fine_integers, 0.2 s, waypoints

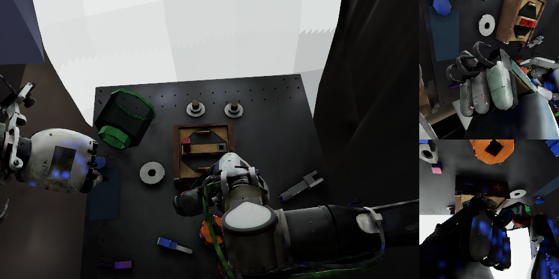R 388 55 113, 49 79 -36, -65 61 45, 25, tips 41 95 66, 43 44 72, 23 74 2, 36 73 -13, 47 71 -29. L 465 258 107, 1 15 -99, -6 -99 -15, 51, tips 34 -110 79, 31 -32 82, 25 -73 17, 41 -70 5, 56 -67 -8. Camera 160 47 690, 50 -6 -86, -13 -99 0
38802,5488,11280,-5310,20122,9793,2490,4055,9506,6560,4256,4414,7160,2275,7418,193,3588,7299,-1293,4725,7086,-2908,46497,25771,10689,-29863,950,-106,5088,3374,-10996,7851,3114,-3206,8172,2547,-7317,1678,4071,-6979,476,5629,-6662,-769

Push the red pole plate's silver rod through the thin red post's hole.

40350,4475,11829,-3125,20118,9878,0,4052,9570,6576,4256,4329,7190,2275,7418,192,3588,7299,-1293,4725,7086,-2908,46509,25781,10709,-29852,933,-118,4946,3369,-11030,7859,3114,-3202,8173,2547,-7317,1678,4071,-6979,476,5629,-6662,-769
